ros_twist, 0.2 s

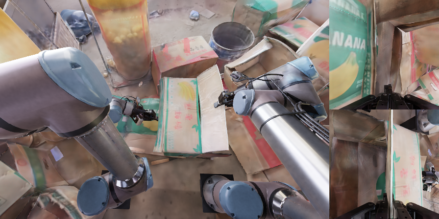R 374 -229 380, 1 58 -82, 3 82 58, 5. L 376 61 171, -10 -84 -53, 5 -54 84, 0. Camera 82 0 945, 42 3 -91, 3 -100 -1

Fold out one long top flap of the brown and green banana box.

right_twist: {linear: {x: 0.000, y: 0.000, z: 0.000}, angular: {x: 0.00, y: 0.00, z: 0.00}}
right_gripper: {position: 0.000}
left_twist: {linear: {x: 0.009, y: -0.026, z: -0.019}, angular: {x: 0.04, y: -0.08, z: 0.02}}
left_gripper: {position: 0.000}
